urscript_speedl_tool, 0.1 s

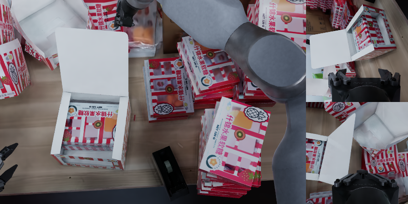R -108 887 610, -38 91 16, -1 -18 98, 0. L -366 967 252, 39 53 75, -24 85 -47, 84. Camera 1191, 0 92 39, 100 0 0

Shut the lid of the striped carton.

speedl(in_tool([0.027, -0.138, -0.029, -0.01, -0.02, 0.06]), a=5) # right
rq_move(255) # right
speedl(in_tool([0.000, 0.000, 0.000, 0.00, 0.00, 0.00]), a=5) # left
rq_move(42) # left
